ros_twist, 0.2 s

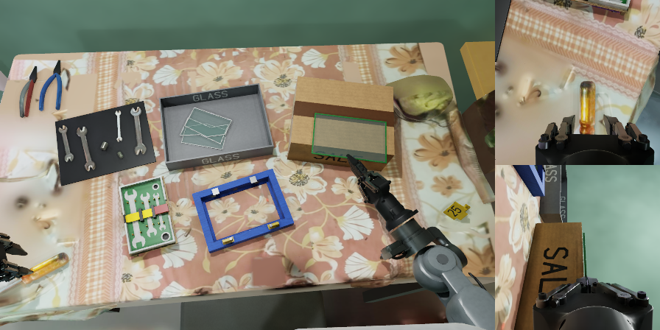R 489 -230 102, 87 49 0, 0 0 100, 3. L 270 499 88, 0 -11 -99, -88 -47 5, 46. Camera 117 26 916, 41 -1 -91, -4 -100 0

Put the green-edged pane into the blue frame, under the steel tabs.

right_twist: {linear: {x: -0.042, y: 0.006, z: 0.082}, angular: {x: 0.00, y: 0.01, z: -0.01}}
right_gripper: {position: 0.000}
left_twist: {linear: {x: 0.000, y: 0.000, z: 0.000}, angular: {x: 0.00, y: 0.00, z: 0.00}}
left_gripper: {position: 0.046}
